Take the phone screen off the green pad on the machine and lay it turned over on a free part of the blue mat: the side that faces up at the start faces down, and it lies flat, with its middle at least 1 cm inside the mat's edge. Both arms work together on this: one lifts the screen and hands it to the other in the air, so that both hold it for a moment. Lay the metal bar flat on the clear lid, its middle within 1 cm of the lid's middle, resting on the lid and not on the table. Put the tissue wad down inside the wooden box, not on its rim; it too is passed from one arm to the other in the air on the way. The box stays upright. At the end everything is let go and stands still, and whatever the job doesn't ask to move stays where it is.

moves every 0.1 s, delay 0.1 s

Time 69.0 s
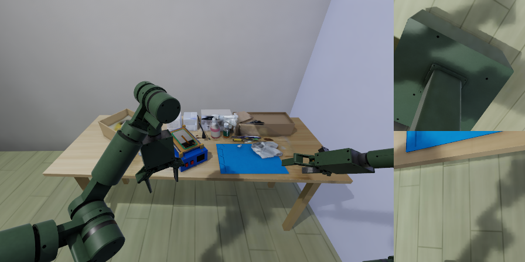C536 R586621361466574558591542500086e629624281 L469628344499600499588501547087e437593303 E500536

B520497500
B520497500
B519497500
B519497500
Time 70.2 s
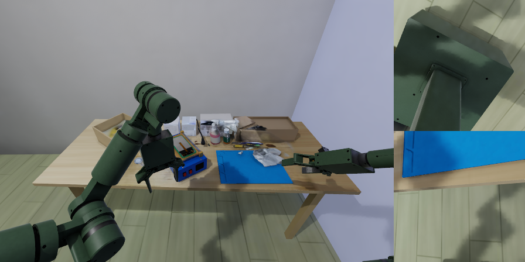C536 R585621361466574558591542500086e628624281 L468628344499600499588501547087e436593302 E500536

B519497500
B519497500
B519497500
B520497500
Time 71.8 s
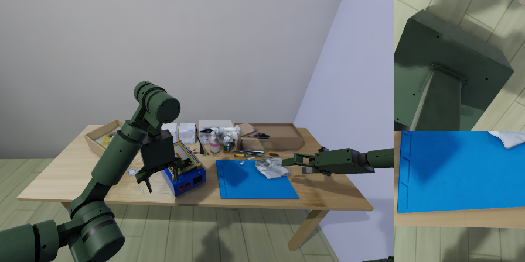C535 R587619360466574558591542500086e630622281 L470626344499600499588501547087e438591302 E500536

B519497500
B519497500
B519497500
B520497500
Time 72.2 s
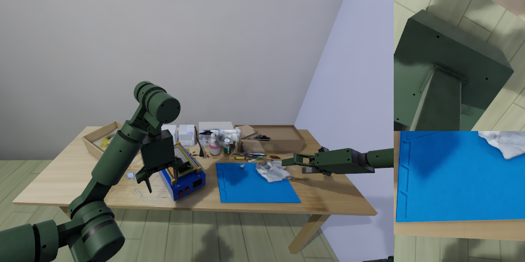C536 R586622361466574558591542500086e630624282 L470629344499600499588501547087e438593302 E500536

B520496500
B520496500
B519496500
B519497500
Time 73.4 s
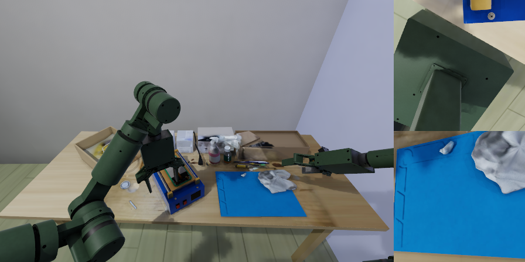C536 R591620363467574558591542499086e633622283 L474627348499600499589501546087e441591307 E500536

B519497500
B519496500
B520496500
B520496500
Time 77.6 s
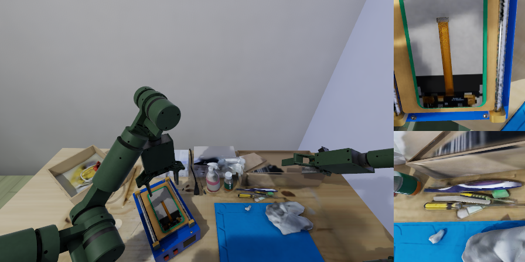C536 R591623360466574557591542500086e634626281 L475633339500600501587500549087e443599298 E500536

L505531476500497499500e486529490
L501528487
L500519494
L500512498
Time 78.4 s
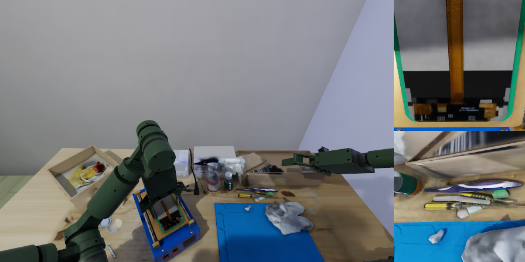C536 R591623360466574557591542500086e634626281 L476649331501600501585499552087e436612294 E500536

hold
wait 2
L500501499499499501500
L500502499
hold
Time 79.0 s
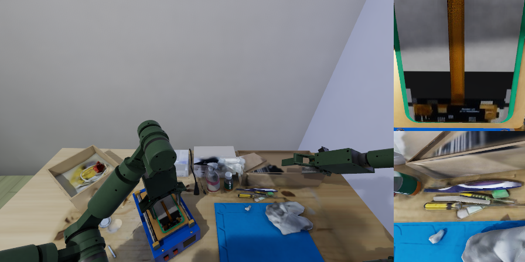C536 R591623360466574557591542500086e634626281 L476649331500600500585500553087e436612294 E500536

hold
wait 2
L500500500500500500495
L500500500500500500495
L499500500500500500495
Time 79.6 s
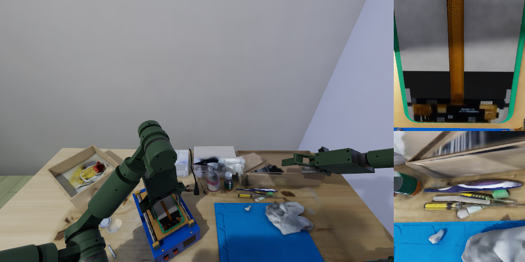C536 R591623360466574557591542500086e634626281 L476649331500600500585500553084e436612294 E500536

L500500500500500500491
L500500500500500500491
L500500500500500500491
L500499500500500500491
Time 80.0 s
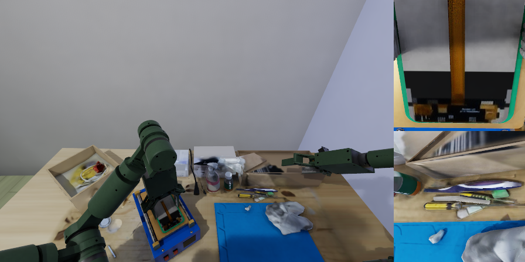C536 R591623360466574557591542500086e634626281 L476649331500600500585500553075e436612294 E500536

L500498500500500500495
L500499500500500500495
L500500500500500500495
L500500500500500500505
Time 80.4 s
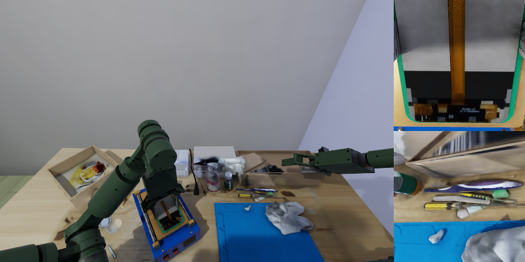C536 R591623360466574557591542500086e634626281 L476649331500600500585500553074e436612294 E500536

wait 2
L500500500500500500514
L500500500500500500512
L500500500500500500510
L500500500500500500505
hold
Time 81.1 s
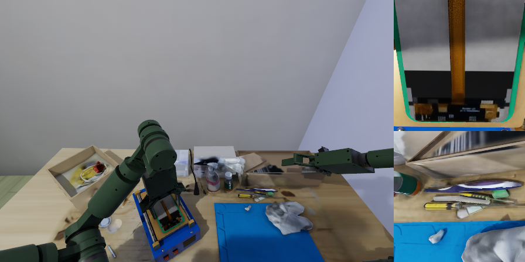C536 R591623360466574557591542500086e634626281 L476649330500600500585500553083e436612294 E500536

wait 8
L500500500500500500495
L500500500500500500495
L500500500500500500495
L500500500500500500491
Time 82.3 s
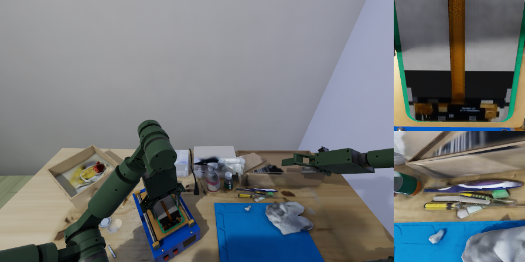C536 R591623360466574557591542500086e634626281 L476649330500600500585500553079e436612294 E500536

L500500500500500500491
L500500500500500500491
L501499500500500500491
L500499500500500500495
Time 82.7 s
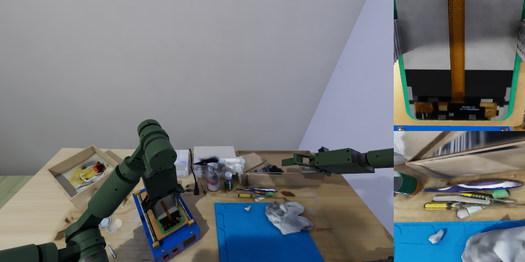C536 R591623360466574557591542500086e634626281 L476648330500600500585500553072e436612294 E500536

L500500500500500500495
L500500500500500500495
L500500500500500500505
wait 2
R496499499496500503500 L500493500
R492499498493500506500 L500486500
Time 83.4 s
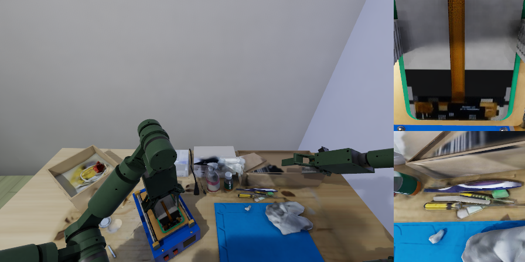C536 R590623359465575556590543500086e634625282 L476648330500600500585500553071e436611295 E500536

R485497497488501511500 L506476504500502500500
R480497495484503514500 L512467507500504500500e505470517
R477496495482503516500 L510477506502514499500e493479517
R475497495481502517500 L504491505504523498500
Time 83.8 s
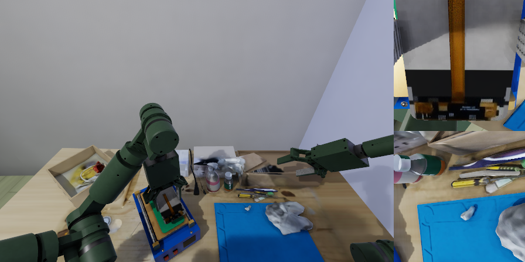C536 R583623357453578542582556487086e629622288 L479638332500600500588500547071e438603299 E500536

R475496495480502518500 L503496504504526498500
R475496495480503518500 L505495504504526498500
R475496495480503517500 L507493506504526498500
R475496494480502517500 L509491507503526498500e487487512
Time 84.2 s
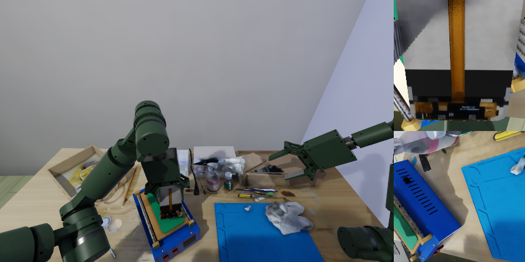C536 R573622355434572521564569464086e623619294 L482635334505600505599495509072e433601303 E500536

R475496494480502517500 L509491507503525499500e488485512
R475497494480503517500 L509491507504525499500
R475497494480503518500 L510491507504526498500
R475497494480502518500 L509491507504526498500
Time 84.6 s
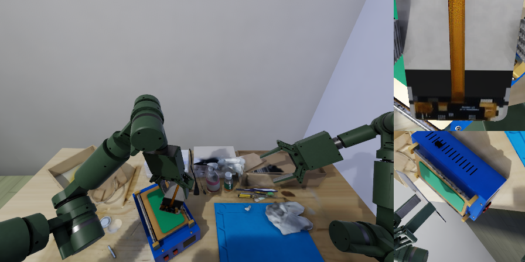C536 R562620352417556504543568441086e617619295 L486631336510599507595493469072e428595307 E500536

R475496495480502517500 L509490507503525498500
R475496495479503517500 L510490507503525498500
R476497494479503517500e491513489 L510491507504526498500
R476497494480502518500e490514487 L509491507504526498500
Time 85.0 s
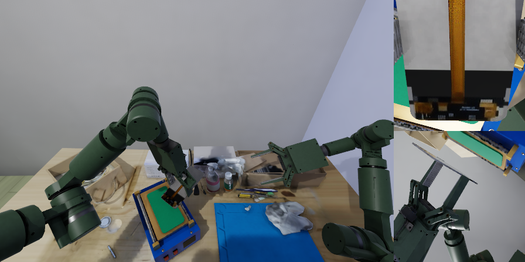C536 R551618350405532494524555420086e612623293 L491628339516598507575493434072e426590310 E500536

R476497494480502518500 L509491507503525498500
R476497494480502517500 L510491507503525498500e504491502
R476497494480503517500 L510490507504526498500e506491500
R476497495479503517500 L511490505504526498500
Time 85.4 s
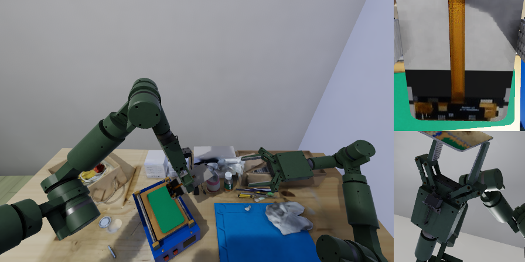C536 R540616348400503492509532406086e606629286 L495624342522598505543495410072e425586312 E500536

R477497495480502516500 L510491506503524499500
R479497495482502516500 L509492506503523499500
R484498496487501512500 L506493504503517498500e507494499
R489500497491501508500 L504495503502511499500e508499498
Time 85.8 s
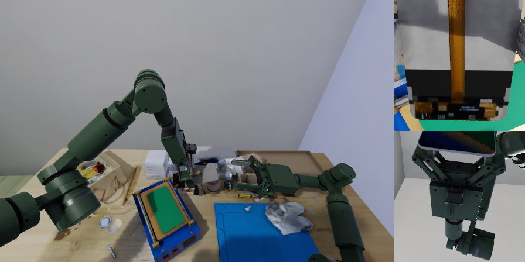C536 R531615346402478498501506400086e596635277 L499620345525597502508500400072e426580312 E500536

R495500498496501504500 L503498501500506500500
hold
hold
hold
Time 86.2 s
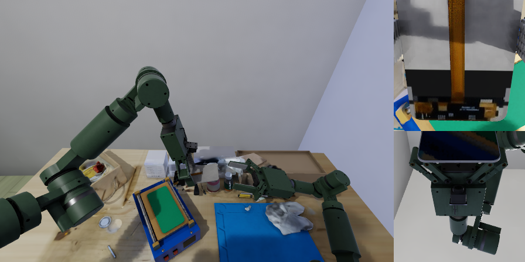C536 R529615345404473500500500400086e593636274 L500619345525597500501500400072e428579312 E500536

hold
R493501500
R485502500
R472504500499499499500
R461506500
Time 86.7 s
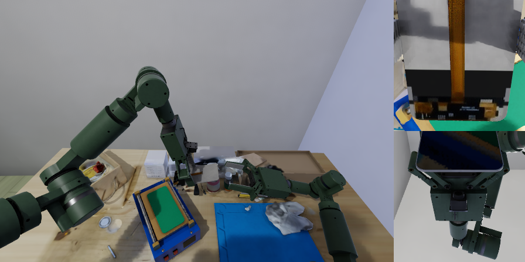C536 R524616345404474500500500400086e591636273 L500619345525597500501500400072e428579312 E500536

R458503499
R459500499
R471498499
R482496499
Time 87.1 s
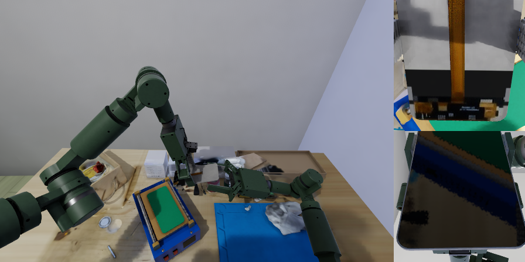C536 R508617345403474500500499400086e583635272 L500619345525597500501500400072e428579312 E500536

R492497500
R498499499
hold
hold
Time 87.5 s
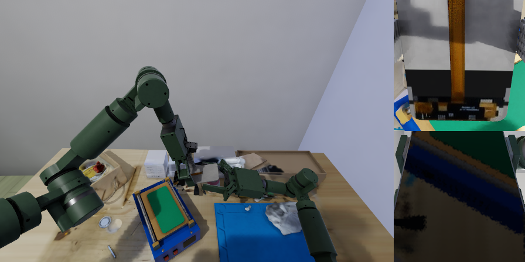C536 R505616345403474500501500400086e581634272 L500619345525597500501500400072e428579312 E500536

hold
R500500500500499500495
R500500500500499500495
R501500501500500500495
R500500501500500500491
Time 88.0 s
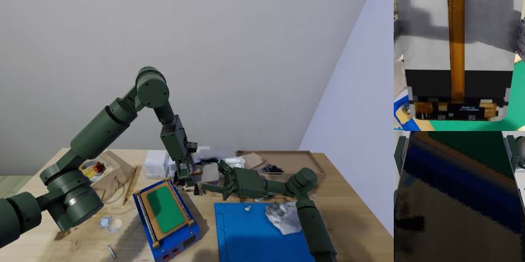C536 R505616345403474499501499400082e582634272 L500619345525597500501500400072e428579312 E500536

R500500500500500500491
R500500500501500500491
R500500500500500500491
R500500500500500500495
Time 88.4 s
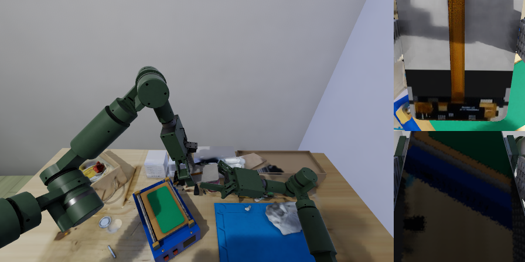C536 R505616345403474499502500400072e582634272 L500619345525597500501500400072e428579312 E500536

R500500500500500500495
R500500500500500500495
R500500500500500500505
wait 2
L500500500500500500514
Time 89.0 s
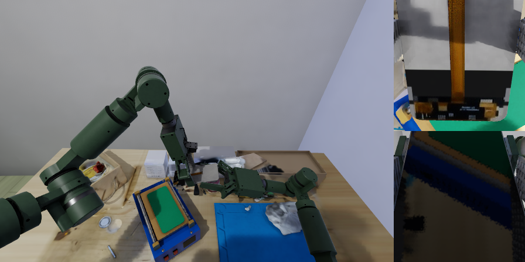C536 R505616345403474499502500400072e582634272 L500619345525597500501500400072e428579312 E500536

L500500500500500500514
L500500500500500500512
L500500500500500500505
hold
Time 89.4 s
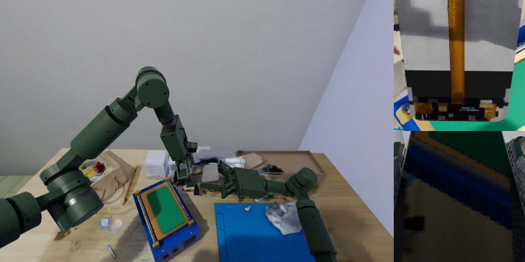C536 R505616345403474499502500400072e582634272 L500619345525597500501500400083e428579312 E500536

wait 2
L500498500
L499496500
R508500500 L497492500
R515501500 L496488500
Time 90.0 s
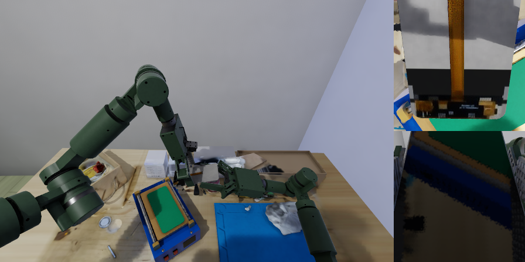C536 R505616345403474499502500400072e582634272 L499618345525597500500500400083e428579312 E500536

R530504497 L492486497e504500499
R543507492 L488485494e503503498
R532507493485500497500 L486492490500503500500
R517506495469498494500 L483499488501507502500
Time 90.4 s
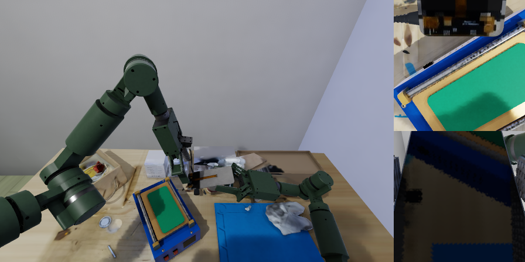C536 R518618343403475500502495400072e587636271 L495612343525597500500500400083e428579312 E500536

R512506492466497494500 L479504485501508503500
R513506491466498494500 L477506483501507502500
R515507490466498494500 L476508482501507502500e496522496
R516508488466497494500 L476508482501507502500e498521495
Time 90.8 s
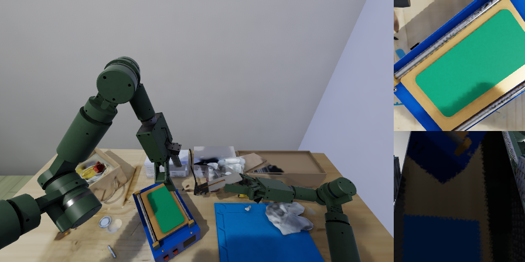C536 R524620340401486506503445417072e589640264 L486614336522598499488502401083e425584312 E500536

R517509487466497493500 L477507481501507502500
R517509488466497493500 L476507482501507503500
R517510488466497494500 L477507482501506502500
R517511488466498494500e519502501 L476507482501506502500
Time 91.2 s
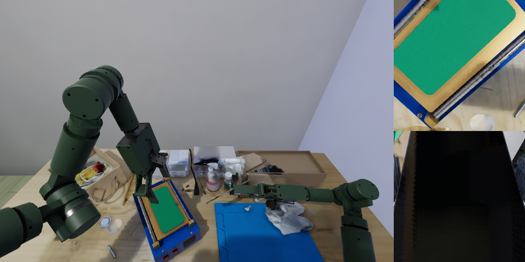C536 R532624334400499505499410457072e594641262 L475617328518598499478503403083e422591310 E500536

R516512489466499493500e518502500 L476507482500507502500
R515514489466499493500 L476507482500507502500e478506502
R514515491467505494500 L476507482501507503500e473503504
R514516492467510493500 L475507483502507503500
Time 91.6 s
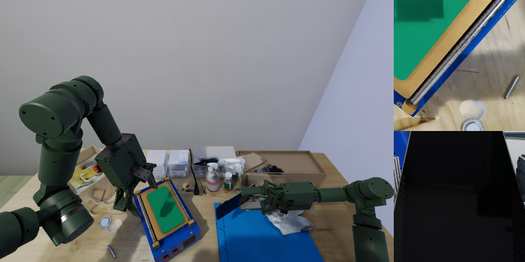C536 R538629329401511502489401509072e600642262 L465620320514599497468502405083e415596310 E500536

R513517491467510492500 L476507483501507502500
R512518491468510492500 L476507482500507502500e472501502
R511520491468510492500 L476507482501507503500e466495504
R511521492467510493500 L474507483502508504500
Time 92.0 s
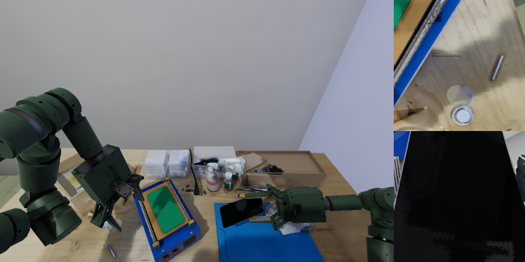C536 R544637326404526508484421559072e601644256 L455623312511599497457502410083e406598310 E500536

R511519493467511493500 L476509484501510504500
R510518493468511492500 L477511485501511504500e471496500
R508517494468510492500 L479515487501509503500e464497499
R507515495467510492500 L477519490501505502500
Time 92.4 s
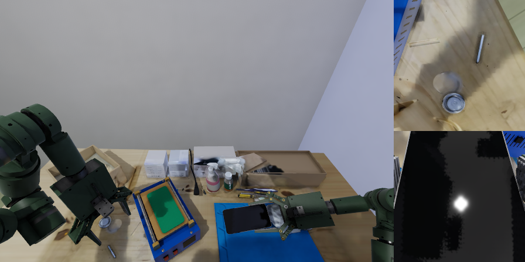C536 R548646322409541506489462592072e603644256 L445627305505600498444501417083e396598309 E500536

R508522494473508494500 L482523492501504501500
R509529494479507495500 L485526494500504502500
R508539494488504497500 L488525496500504502500e481513489
R505547496 L491523499500504501500e482511490
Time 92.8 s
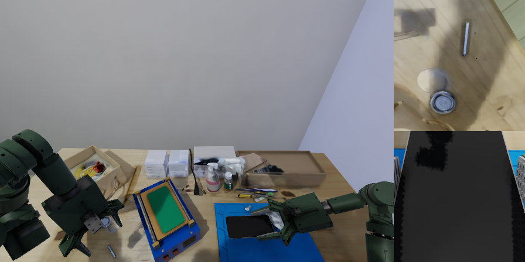C536 R552657320413550500499499600072e604643257 L438637302503600499438501421083e387605305 E500536

R503536497 L492518500500504502500
R501522498 L495514499500503502500
R500514499 L497510499
R500510499 L497507499500501500500
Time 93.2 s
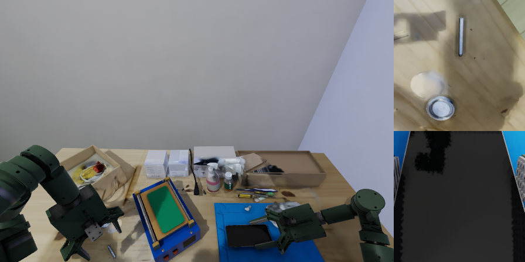C536 R553670319414550499499500600072e605645252 L435644302500600500435500424083e383609302 E500536

R500505500 L499503500
hold
hold
hold
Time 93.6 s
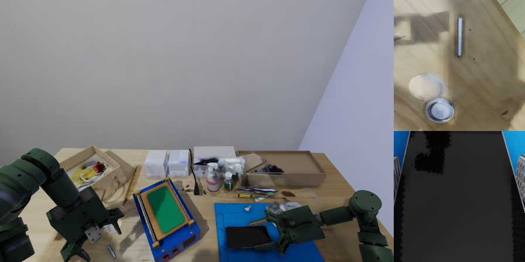C536 R553672319414550499499500600072e605645252 L435645302501600500434500425083e381610300 E500536

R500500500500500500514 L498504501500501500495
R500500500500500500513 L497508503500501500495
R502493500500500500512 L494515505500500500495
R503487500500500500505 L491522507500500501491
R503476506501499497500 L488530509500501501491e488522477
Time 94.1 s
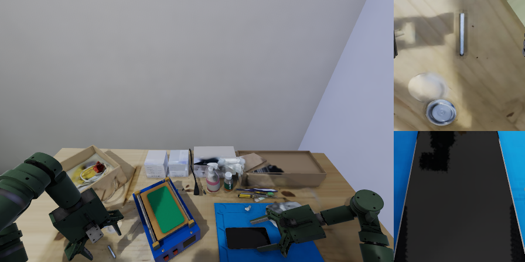C536 R553670319414550499499500600083e605644253 L433650304501600500433500425077e378613297 E500536

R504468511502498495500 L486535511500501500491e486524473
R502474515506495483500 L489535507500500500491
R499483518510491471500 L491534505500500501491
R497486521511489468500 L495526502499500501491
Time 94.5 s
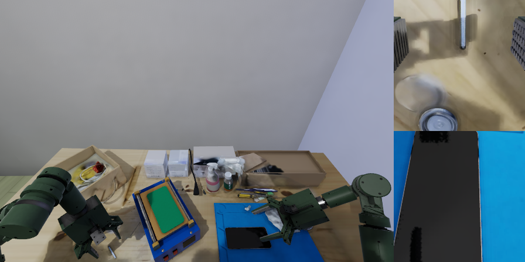C536 R554660324425566497492495600083e605640265 L429664308500600501432501426062e372620287 E500536

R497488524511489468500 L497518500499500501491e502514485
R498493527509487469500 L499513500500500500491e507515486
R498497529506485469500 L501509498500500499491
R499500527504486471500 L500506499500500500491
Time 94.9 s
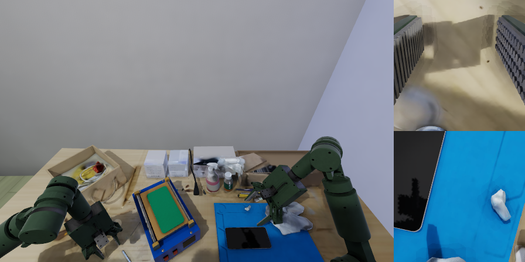C536 R553657334465594498470491595083e600628285 L428672309500600500432500426047e372625282 E500536

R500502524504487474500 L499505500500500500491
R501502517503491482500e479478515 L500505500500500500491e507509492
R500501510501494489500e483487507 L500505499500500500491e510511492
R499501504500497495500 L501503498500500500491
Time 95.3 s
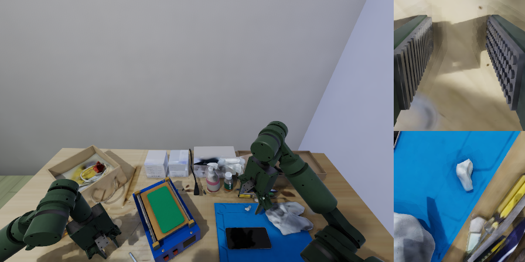C536 R554658343498600500453499588083e592616296 L427674309500600501432500426034e373627279 E500536

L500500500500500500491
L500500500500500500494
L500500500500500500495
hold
